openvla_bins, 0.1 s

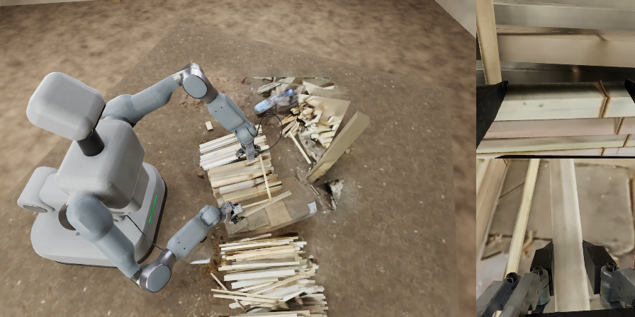R 28 325 1420, 56 19 81, 45 75 -48, 26. L 62 -11 1459, 8 38 92, -96 28 -3, 101. Camera 1508, 0 -53 -85

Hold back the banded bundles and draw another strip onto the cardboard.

126 126 135 128 131 133 0 128 128 128 128 128 128 255
